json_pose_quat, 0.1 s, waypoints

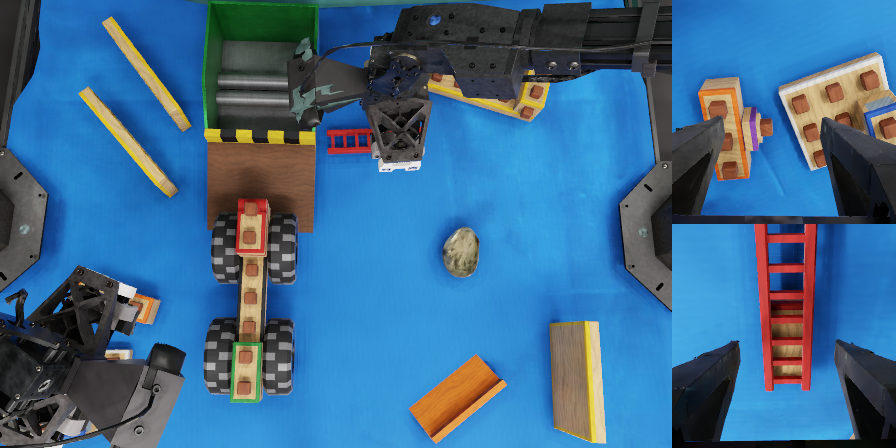R 126 -65 56, 0 0 -100, 100 7 0, 49. L -156 225 137, -5 -7 -100, -94 34 2, 51. Camera -134 11 681, 21 -2 -98, 1 -100 2
{"right": {"position": [0.126, -0.065, 0.056], "rotation": [0.000, 0.681, 0.732, 0.003], "gripper": 0.049}, "left": {"position": [-0.156, 0.225, 0.137], "rotation": [0.041, 0.573, -0.819, 0.014], "gripper": 0.051}}

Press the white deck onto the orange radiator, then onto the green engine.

{"right": {"position": [0.126, -0.064, 0.055], "rotation": [0.000, 0.682, 0.731, 0.002]}, "left": {"position": [-0.172, 0.256, 0.128], "rotation": [0.086, 0.360, -0.929, -0.002], "gripper": 0.052}}
